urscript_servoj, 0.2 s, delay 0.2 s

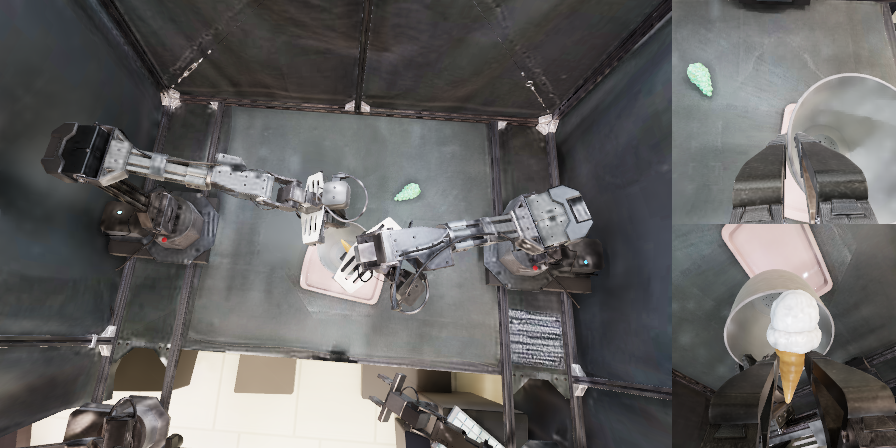R joints 18 19 -35 -11 99 -126, -102 -11 299, 13 15 -98, -78 63 -1, 15. L joints -1 -8 24 2 28 -7, -13 13 240, -3 -72 -69, -100 -3 6, 5. Camera -266 21 1058, 29 2 -96, 8 -100 1
servoj([0.3166, 0.3286, -0.6187, -0.1928, 1.7326, -2.1987]) # right
rq_move(194) # right
servoj([-0.0243, -0.1481, 0.4125, 0.0302, 0.4933, -0.1136]) # left
rq_move(233) # left

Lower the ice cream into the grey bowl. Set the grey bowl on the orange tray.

servoj([0.2812, 0.4011, -0.7546, -0.1795, 1.7797, -2.2851]) # right
rq_move(255) # right
servoj([-0.0284, -0.1493, 0.4142, 0.0250, 0.4912, -0.1066]) # left
rq_move(255) # left
